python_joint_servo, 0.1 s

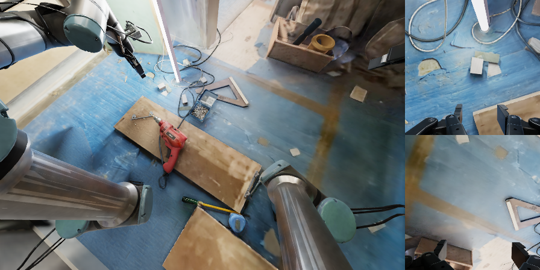R joints 44 -126 111 -94 -69 -40, 375 -446 413, 46 3 -89, 3 100 5, 88. L joints -82 -106 -97 -65 88 -122, 606 326 168, 5 -2 -100, -76 -65 -2, 51. Camera 112 1 646, 33 1 -95, 1 -100 -1
right.servo_j([0.765, -2.196, 1.938, -1.639, -1.211, -0.704])
right.gripper.move(0.088)
left.servo_j([-1.437, -1.856, -1.687, -1.127, 1.543, -2.138])
left.gripper.move(0.051)

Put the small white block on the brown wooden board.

left.servo_j([-1.506, -2.049, -1.634, -1.028, 1.572, -2.118])
left.gripper.move(0.052)
